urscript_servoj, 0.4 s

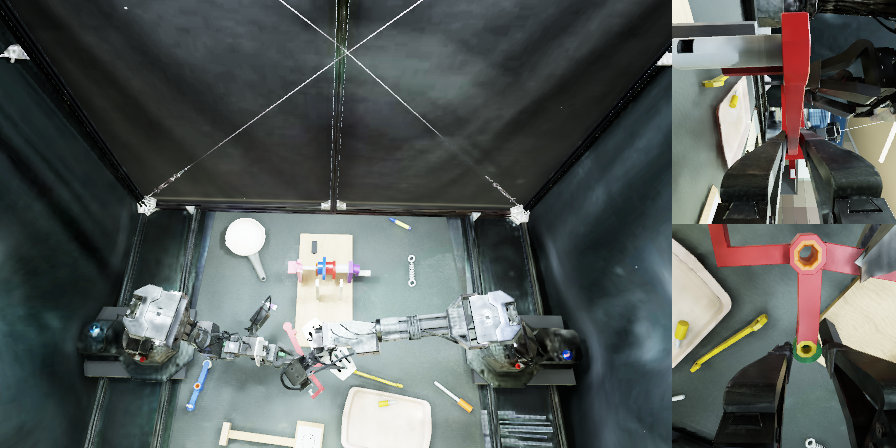R joints 4 24 -14 2 78 -35, -41 0 128, -3 0 -100, 77 64 -2, 21. L joints -10 20 66 -6 -86 -90, -55 70 120, -8 -100 0, 2 0 100, 8. Camera -218 11 1249, 43 -1 -90, 2 -100 2
servoj([0.0690, 0.4191, -0.2417, 0.0303, 1.3680, -0.6105]) # right
rq_move(167) # right
servoj([-0.1767, 0.3546, 1.1454, -0.1030, -1.5021, -1.5664]) # left
rq_move(222) # left

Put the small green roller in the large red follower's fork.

servoj([0.0791, 0.4359, -0.2664, 0.0306, 1.3742, -0.6025]) # right
rq_move(255) # right
servoj([-0.1767, 0.3546, 1.1454, -0.1029, -1.5004, -1.5664]) # left
rq_move(255) # left
